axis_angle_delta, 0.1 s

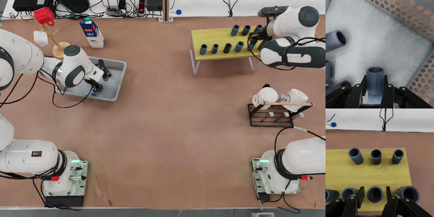R 594 -440 252, 51 2 -86, 7 -100 1, 46. L 441 416 20, 0 0 -100, -94 -34 -1, 33. Camera -91 18 1046, 36 1 -93, 0 -100 -1

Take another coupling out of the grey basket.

right position: 0.0 0.0 0.0; gripper: 4.6
left rotation: 0.44 0.88 -0.20 0.1; gripper: 0.0
